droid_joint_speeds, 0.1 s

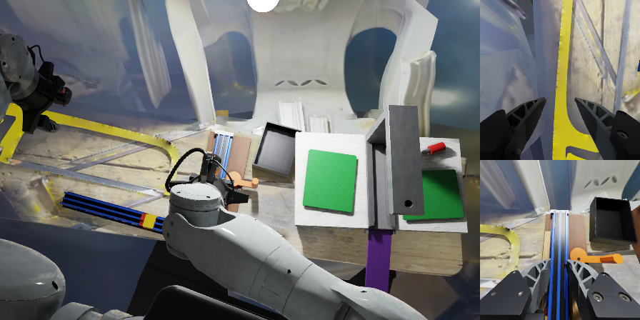R joints -69 -96 8 -66 76 12 -65, 293 156 42, 48 9 -87, 18 -98 0, 26. L joints 72 -41 -68 -42 32 -17 -62, 316 523 37, 2 -10 -100, -98 -19 0, 50. Camera 88 22 992, 27 10 -96, 35 -94 0

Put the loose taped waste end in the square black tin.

[-0.03, 0.49, 0.06, -0.83, 0.08, 0.16, -0.16, 1.00, 0.41, 0.08, -0.03, -0.80, 0.15, 0.29, 0.08, 0.36]
